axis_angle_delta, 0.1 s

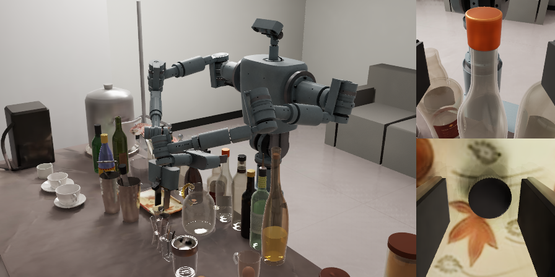R 535 -46 42, 10 2 -99, 22 -97 0, 42. L 407 160 297, -91 -33 -26, -34 94 0, 70. Camera 1333 1480 958, -52 -78 -34, -83 56 0

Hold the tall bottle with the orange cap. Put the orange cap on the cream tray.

right position: -1.1 0.6 4.7; rotation: 0.00 -0.40 0.92 1.6; gripper: 4.2
left position: 0.0 -0.2 0.2; rotation: 0.57 0.63 -0.53 0.1; gripper: 6.9
